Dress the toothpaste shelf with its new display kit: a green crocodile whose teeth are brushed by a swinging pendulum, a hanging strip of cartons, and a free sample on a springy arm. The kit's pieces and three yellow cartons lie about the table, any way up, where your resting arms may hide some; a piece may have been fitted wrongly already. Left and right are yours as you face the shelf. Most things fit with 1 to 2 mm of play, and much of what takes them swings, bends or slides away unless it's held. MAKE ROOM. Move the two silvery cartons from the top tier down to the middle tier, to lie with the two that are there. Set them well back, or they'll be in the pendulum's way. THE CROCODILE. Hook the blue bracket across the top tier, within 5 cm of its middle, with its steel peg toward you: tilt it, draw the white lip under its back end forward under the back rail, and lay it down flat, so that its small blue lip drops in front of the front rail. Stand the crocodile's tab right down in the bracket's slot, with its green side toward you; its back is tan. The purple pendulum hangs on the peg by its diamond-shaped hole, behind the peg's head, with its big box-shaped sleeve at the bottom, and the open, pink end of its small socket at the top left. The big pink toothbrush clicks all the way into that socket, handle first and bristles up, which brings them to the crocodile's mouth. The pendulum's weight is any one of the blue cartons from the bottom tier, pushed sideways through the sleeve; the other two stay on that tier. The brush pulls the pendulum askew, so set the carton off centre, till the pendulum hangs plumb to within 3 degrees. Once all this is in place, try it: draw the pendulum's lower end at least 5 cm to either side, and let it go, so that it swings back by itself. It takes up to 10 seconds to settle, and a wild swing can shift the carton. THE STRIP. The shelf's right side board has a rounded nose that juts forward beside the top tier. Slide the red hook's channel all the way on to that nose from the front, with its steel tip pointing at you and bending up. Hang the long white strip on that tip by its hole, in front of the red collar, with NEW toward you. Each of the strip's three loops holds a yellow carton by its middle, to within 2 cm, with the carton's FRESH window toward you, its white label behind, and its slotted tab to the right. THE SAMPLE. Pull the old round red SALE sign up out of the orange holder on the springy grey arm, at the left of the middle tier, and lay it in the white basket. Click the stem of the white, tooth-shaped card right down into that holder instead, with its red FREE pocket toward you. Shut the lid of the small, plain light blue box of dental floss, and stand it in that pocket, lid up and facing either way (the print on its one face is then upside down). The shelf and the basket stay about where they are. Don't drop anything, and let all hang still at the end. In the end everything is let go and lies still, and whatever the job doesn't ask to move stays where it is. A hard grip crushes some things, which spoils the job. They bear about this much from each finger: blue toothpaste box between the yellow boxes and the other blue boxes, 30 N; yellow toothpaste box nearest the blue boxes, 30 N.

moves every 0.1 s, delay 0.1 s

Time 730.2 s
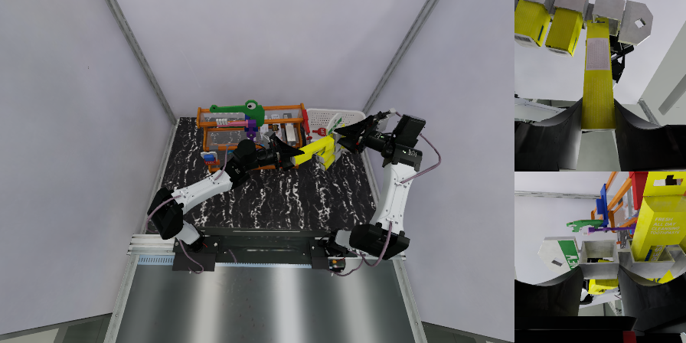C560 R570638369432526569529595493047 L537644346598491518487403521037

R494513496495501502490
R498517498495501503490
R502519498495501503490
R503520497495501503490
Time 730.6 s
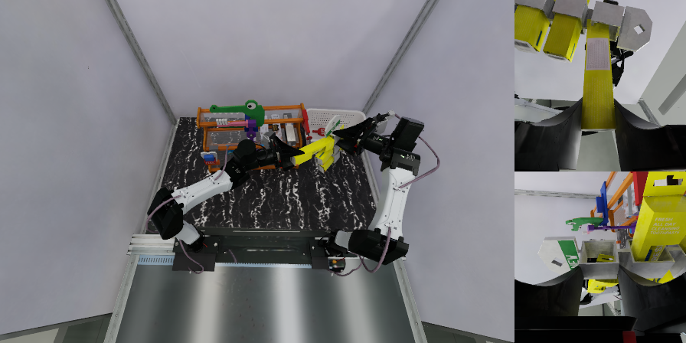C560 R568638367433526570530595493047 L537644346598491518487403522037

R504520497494501503490
R504519494494500503490
R505519492494499503490 L499499501
R507519490495499503490 L499499501
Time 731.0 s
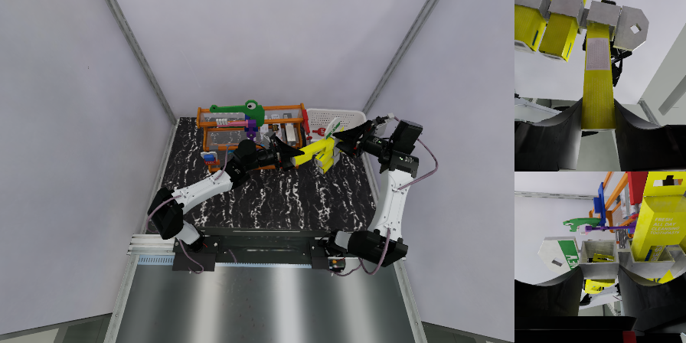C560 R569641367434527570530595492047 L538644346598492518488403522037

R507519489495498504490
R507518489495498504490
R506518490495498504490
R502516491493503505490 L498498501
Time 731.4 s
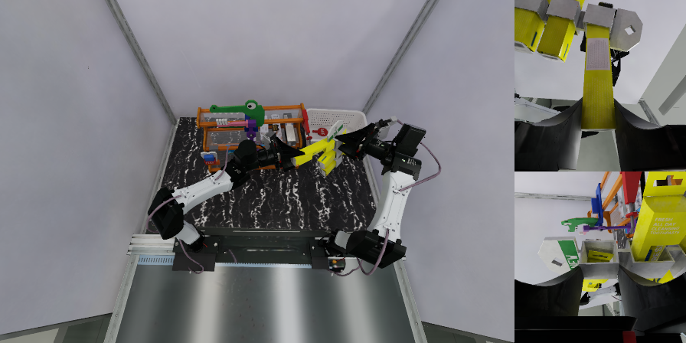C560 R572642365435527571530595492047 L538644346598492517488403522037

R499515492491507507490 L498498501
R496513491491511507490 L498497502
R495511491491512508490 L497496503
R493509494491513508490 L497496504501497499490
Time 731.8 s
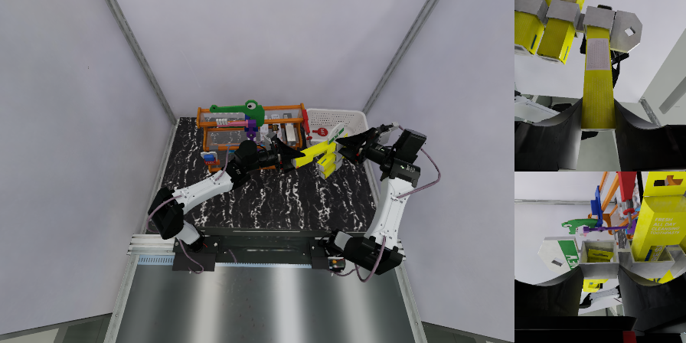C560 R572643362439526575528595489047 L538645345599493515489403523037

R490508496491511509490 L497496505501497499490
R490508499491509508490 L497496506501496499490
R494509501492508508490 L497497506501496500490
R493509502493506507490 L497498506501497500490
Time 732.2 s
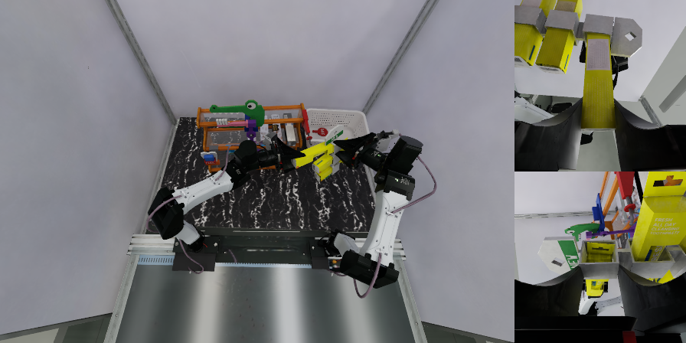C560 R569642360446527580523596483047 L538644344599492515489403522037

R493510501493505507490 L497499506500497500490
R492509501494505506490 L497499505500497500490
R494509501495504506490 L497499505
R496509502496503505490 L498500505
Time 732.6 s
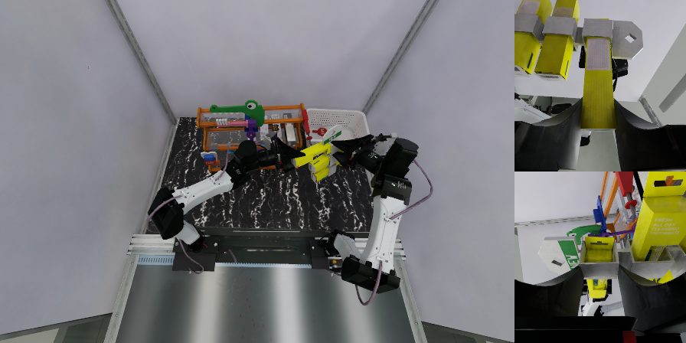C560 R567642359450527582519596480047 L538644345598491515488403522037

R499509503496502504490 L498500505
R499509504496500503490 L498500505
R500510504496500503490 L498500505
R500510504496500503490 L498500505
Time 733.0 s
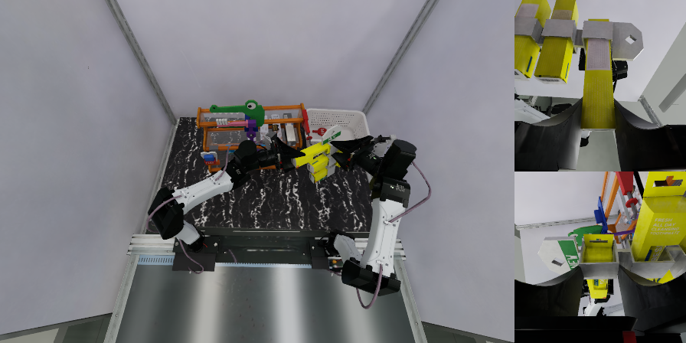C560 R567642358451527583518596479047 L538644345598491515488403521037

R500510504496500503490 L498500505
R500510504496500503490 L498500505
R500510504496500503490 L498500505
R500510504497500503490 L498500504
R500509504497500502490 L498500504
R500506503 L498498503
R500503502 L497496502
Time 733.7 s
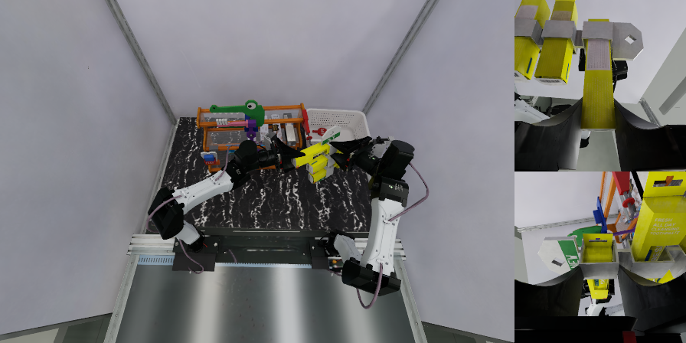C560 R567643359450528582515596477047 L538645345598493516489403523037

R500503502 L497496502
R501503502 L497496502
R501503502 L497496502
R501503502 L497496502
R501503502 L498496502
R501503502 L498496502
R501503502 L498496502
R501503502 L498496502
R501503502 L498496502
R501502501 L498496502
R501502501 L498496501
R501502501 L498496501
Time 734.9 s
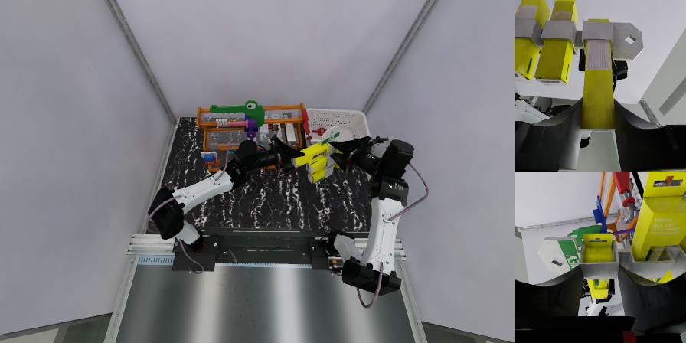C560 R566644359450528582515596477047 L538645345598493516489403523037

R501502500 L498496501
R498501501499504501490 L498496501
R496499502498508501490 L498496501
R491498500498509501490 L498496501
R489496496499509501490 L500496498
R488496492500508501490 L500496496
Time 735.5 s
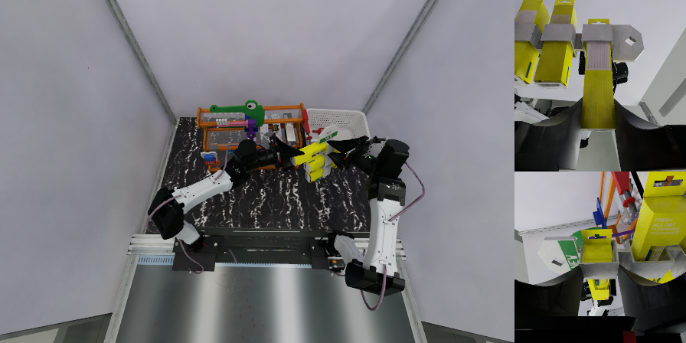C560 R564644360452529583514596475047 L538645347598493518489403523037

R489497492500507501490 L501496495
R490498492500506501490 L501497495
R490498492500505501490 L501497494
R490499492500504501490 L501497494
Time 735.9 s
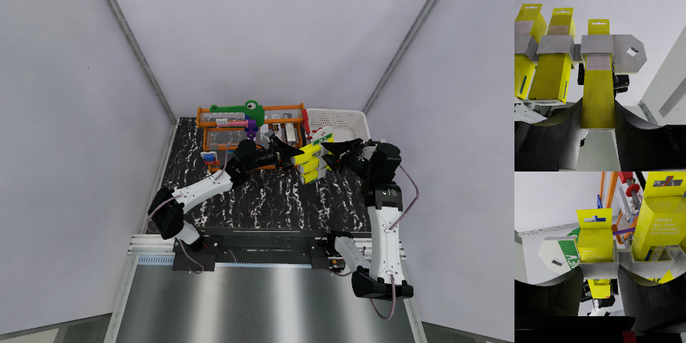C560 R559643358454529584513596474047 L538645347598492519488403522037

R490499492500503500490 L501498494
R492498493 L501498494
R495498494 L501498493
R497499494500503501490 L501498493
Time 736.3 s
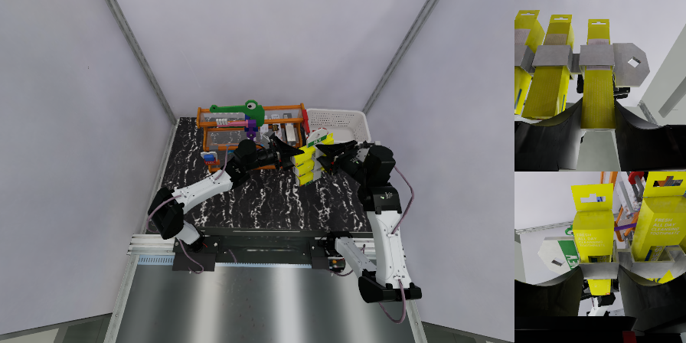C560 R554643356454529584514596475047 L538644347598492520488403522037

R497499494 L501498493501503500490
R496499493 L501498493501503500490
R495499493500501500490 L501498493501503500490
R498499494 L501498493501503500490
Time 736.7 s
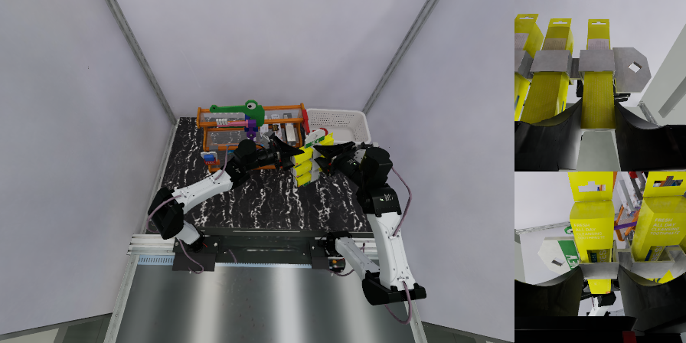C560 R552643355454529584513596475047 L538644348598492520488403522037

R501499496 L501498492501503500490
R502499497 L501498492501503500490
R503499497 L501498493501503500490
R503499497 L501498493501503500490
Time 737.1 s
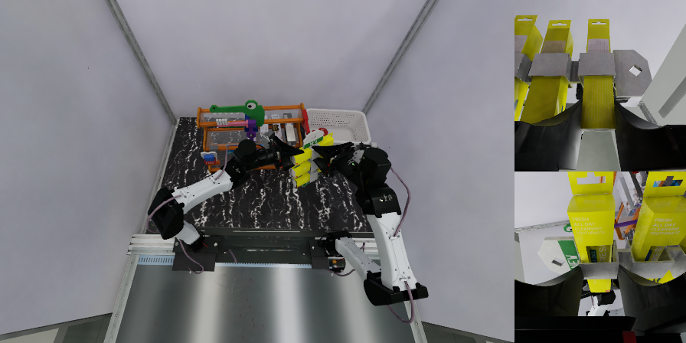C560 R551643354454529584514596475047 L538644348598492520488403522037

R503499497 L501498493501503500490
R503499497 L501498493501503500490
R503499497 L501498493501503500490
R503499497 L501498493501503500490
R503499497 L501498493
R503499497 L501498493
R503499497 L501498494
R503499498 L501499496
R503500500 L501499498
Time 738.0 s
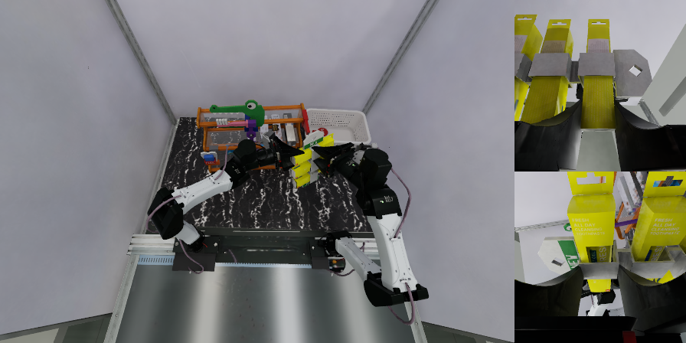C560 R551643353453528584514596475047 L537644347598492518488403522037

R502500502 L500500500
R502500502
R502500502
R502500502
R502500502
R502500502
R502500502
R502500502
R502500502
R502500502
R502500502
R501496501502501501490 L501506501499500502490
R501491500503501501490 L502512502497500503490
R501488499504500501490 L503518502497500504490
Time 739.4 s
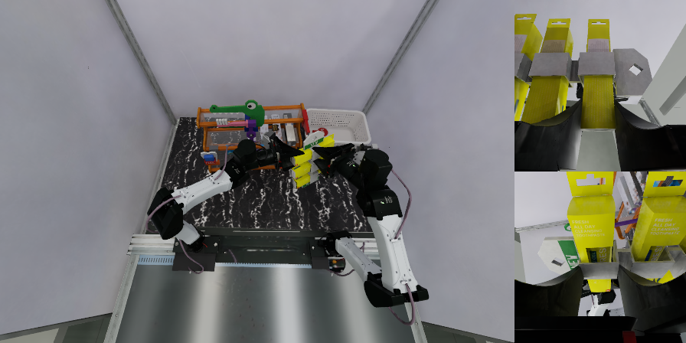C560 R551643353454529584513596475047 L537644346598492518488403521037

R500485498505500502490 L504522503496500505490
R500485498505500502490 L504522503496500505514
R499485497505499502490 L504522503496500505511
R499485497506499501490 L503522503496500505509
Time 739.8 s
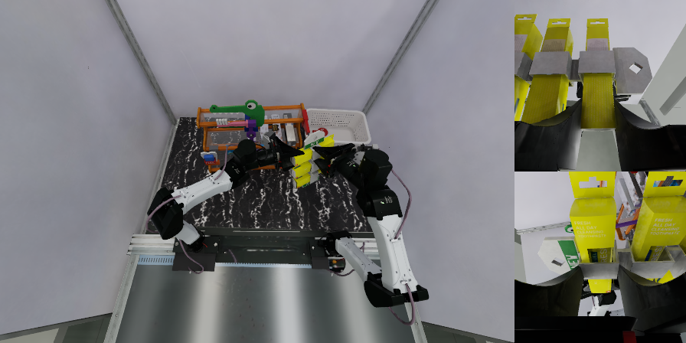C560 R552643353455529585512596474047 L537644346598492518488403521043

R498483497506498502490 L504523503495500506500
R497482497507498502490 L503523504495500505500
R498482497507498502490 L503523503495500505500
R497482497507498502490 L503523503495500505500
R498482497507498502490 L504523503495500505500
R498484497506498501490 L501523507495500505500
R498485498506498501490 L499524511495499505500
R498487498505498501490 L491524508495500505500
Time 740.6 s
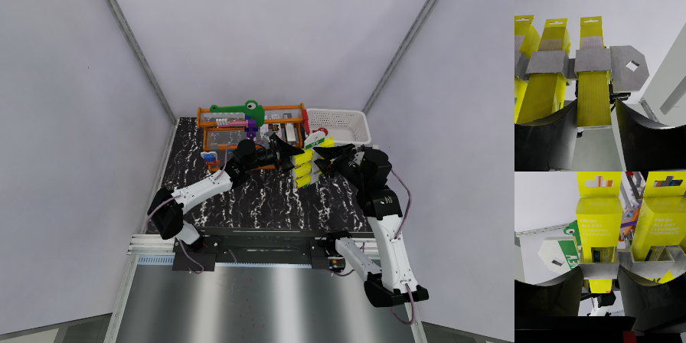C560 R552644353456530585513595473047 L537644346598492518488403521048

R498487498505498501490 L483524505496500505500
R497488498505498501490 L475523502496500505500
R497488499505498501490 L473520498496501504500
R497488499506498501490 L477517495496501504500
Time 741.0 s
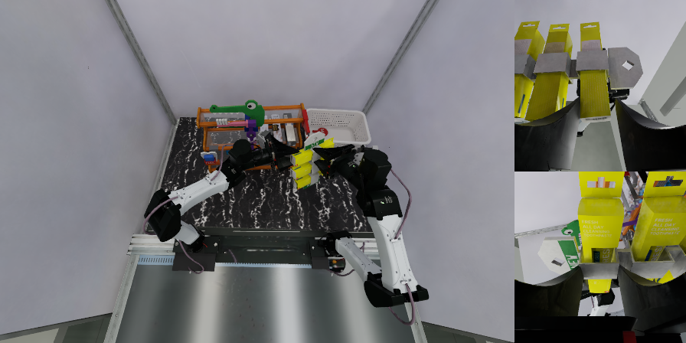C560 R552645353456531584513595471047 L532645348598492519488403520048

R498487499506498501490 L486520496495502504500
R497487499506498501490 L489522498495502504500
R497488499506498501490 L490523500494501504500
R497488499506498501490 L490523500494501504500
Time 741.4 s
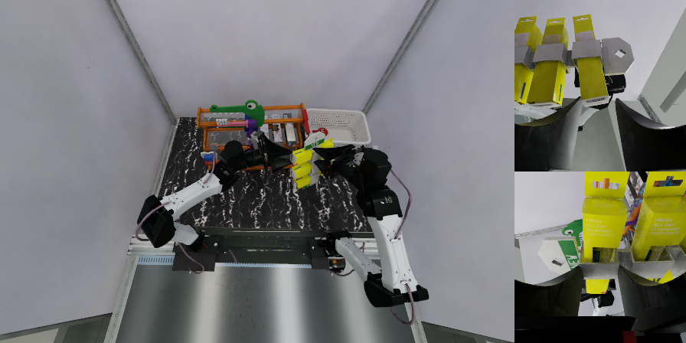C560 R552645353456531584512595471047 L527643346598490519487403519048

R497487499506497501490 L490522500494501505500
R497487499506497501490 L491522501494501505500
R496487499506497501490 L492525501493501505500
R495486498506496501490 L493529502492501506500
